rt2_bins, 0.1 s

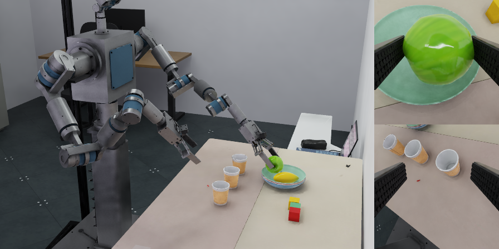R 542 -306 237, 41 55 -73, 44 -82 -37, 76. L 791 28 87, 70 -25 -67, -27 -96 7, 72. Camera 1023 -1745 906, -32 88 -34, 94 34 0

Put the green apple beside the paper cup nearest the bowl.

0 128 128 128 128 128 128 43 118 125 144 127 127 125 87
